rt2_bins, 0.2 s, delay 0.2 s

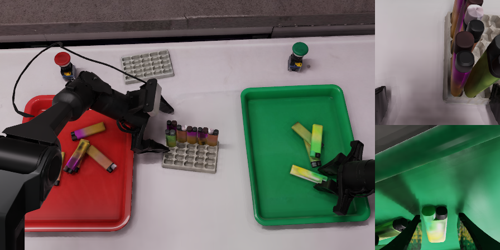R 255 -308 19, 22 46 -86, -89 45 1, 34. L 397 27 20, -12 -71 -70, -99 13 4, 99. Camera -2 0 871, 43 -2 -90, -6 -100 0

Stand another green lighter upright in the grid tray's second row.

0 128 128 128 128 128 128 168 128 128 128 128 128 128 0
